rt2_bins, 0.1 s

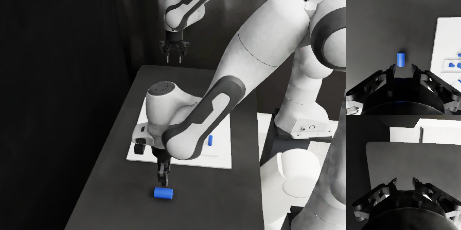R 529 -491 132, 0 0 -100, -100 -4 0, 48. L 462 165 95, -2 2 -100, 3 -100 -2, 49. Camera 345 798 880, 11 -76 -64, -99 -15 0

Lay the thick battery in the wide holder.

0 128 128 128 128 128 128 111 129 129 126 129 128 128 108
